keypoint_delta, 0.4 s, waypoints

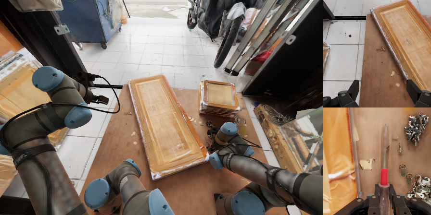R 368 931 362, 0 100 0, 96 0 28, 20. L -325 518 455, 3 87 49, 100 0 -6, 87. Camera 954, 0 77 63, 100 0 0

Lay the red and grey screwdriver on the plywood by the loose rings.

R500505500519499506481499495
